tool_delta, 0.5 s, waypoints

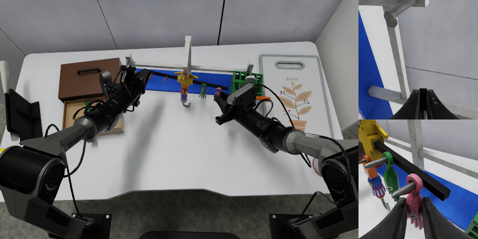R 98 708 381, -59 32 74, 80 10 59, 15. L -137 674 451, 41 30 86, 8 -95 29, 7. Camera 844, -4 92 40, 100 4 0

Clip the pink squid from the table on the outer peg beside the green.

R501507505500500500485 L500500500500500500493
